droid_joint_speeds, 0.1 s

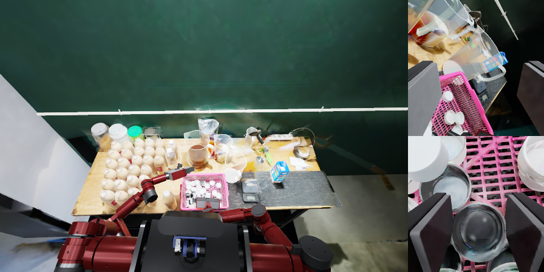R joints 146 -105 -25 67 27 -72 -71, 389 -52 39, 56 1 -83, -1 -100 -1, 36. L joints -99 -86 139 -109 -20 36 -42, 485 70 280, 52 -82 -24, -42 -49 76, 56. Camera -64 -32 1269, 64 2 -77, 5 -100 1

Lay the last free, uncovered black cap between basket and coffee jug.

[0.07, 0.02, 0.09, 0.15, 0.03, -0.13, -0.03, 0.59, 0.00, 0.00, 0.00, 0.00, 0.00, 0.00, 0.00, 0.29]
